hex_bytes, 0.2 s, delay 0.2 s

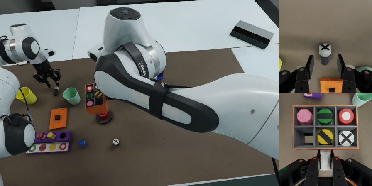R -124 536 309, -28 96 -7, -18 2 98, 19. L -511 761 510, 6 96 -27, 98 0 20, 46. Camera 810, 0 86 51, 100 0 0

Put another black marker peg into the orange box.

800800800800800800FFF8018068018008008007D2
